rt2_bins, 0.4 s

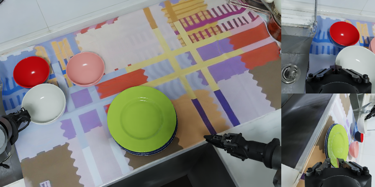R 309 -275 109, 65 54 -53, 41 34 85, 19. L 606 201 102, 58 -16 -80, 0 -98 20, 3. Camera 132 12 1004, 39 -16 -90, -39 -92 0

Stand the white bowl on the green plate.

0 128 128 128 128 128 128 198 108 85 128 129 129 121 255
